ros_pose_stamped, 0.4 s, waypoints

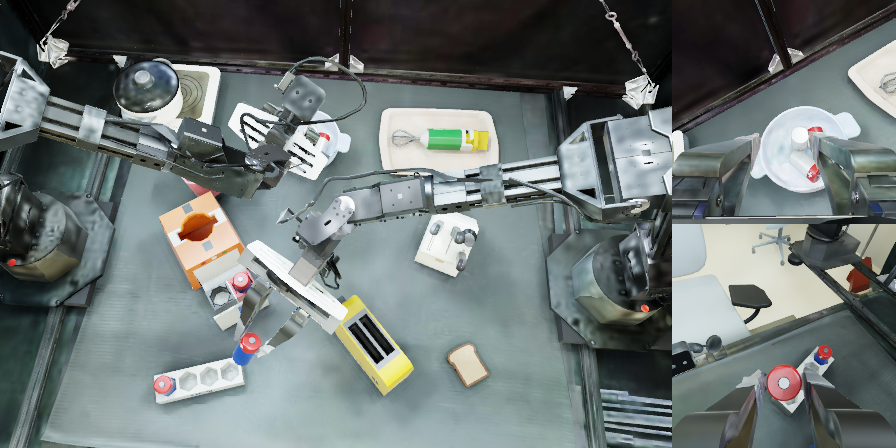R -163 84 178, -66 52 -55, 52 84 16, 26. L 199 66 153, 81 -18 -56, -39 -88 -28, 38. Camera -305 -25 877, 41 1 -91, 7 -100 2
right_pose: {position: {x: -0.1626, y: 0.0838, z: 0.1776}, orientation: {x: -0.206, y: -0.855, z: -0.199, w: 0.433}}
right_gripper: {position: 0.0257}
left_pose: {position: {x: 0.1988, y: 0.0662, z: 0.1527}, orientation: {x: -0.847, y: 0.246, z: -0.471, w: 0.028}}
left_gripper: {position: 0.0383}

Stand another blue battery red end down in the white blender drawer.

right_pose: {position: {x: -0.1093, y: 0.0228, z: 0.2521}, orientation: {x: -0.132, y: -0.740, z: -0.360, w: 0.552}}
right_gripper: {position: 0.0000}
left_pose: {position: {x: 0.0731, y: 0.1034, z: 0.2034}, orientation: {x: -0.783, y: 0.294, z: -0.520, w: -0.173}}
left_gripper: {position: 0.0384}
